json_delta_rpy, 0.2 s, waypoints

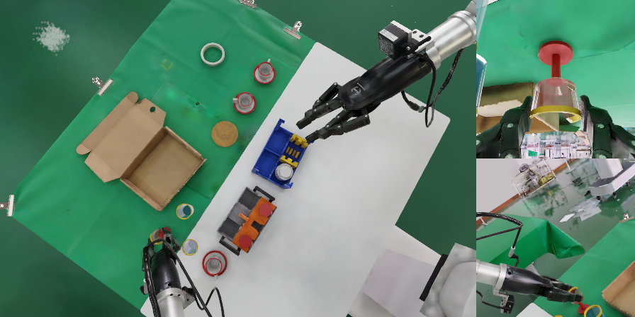R 351 -116 383, 38 85 -36, 70 -52 -48, 36. L 544 336 73, 61 -21 -77, 33 94 0, 47. Camera 402 84 886, 8 -13 -99, -83 -55 0

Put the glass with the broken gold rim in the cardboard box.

{"right": {"position": {"x": 0.2, "y": -0.1, "z": 0.0}}, "left": {"position": {"x": -0.4, "y": 0.8, "z": 9.2}, "rotation": {"roll": -0.4, "pitch": 0.2, "yaw": 0.5}, "grip": 0.27}}
